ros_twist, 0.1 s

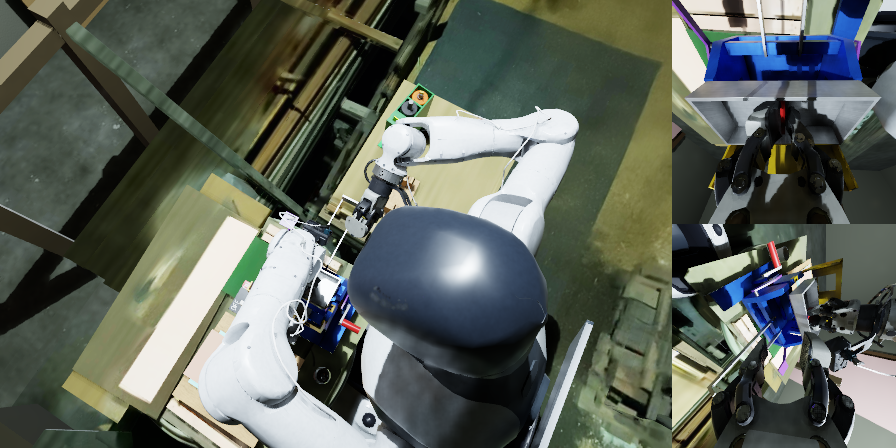R 261 -186 256, -3 85 -53, 30 51 81, 46. L 326 -23 213, 0 0 -100, -100 -3 0, 6. Camera 150 125 1337, 15 -27 -95, -87 -50 0

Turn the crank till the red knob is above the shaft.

right_twist: {linear: {x: -0.081, y: 0.116, z: -0.043}, angular: {x: -0.10, y: -0.16, z: 0.32}}
right_gripper: {position: 0.045}
left_twist: {linear: {x: 0.002, y: -0.006, z: -0.037}, angular: {x: -0.03, y: -0.09, z: -0.01}}
left_gripper: {position: 0.000}
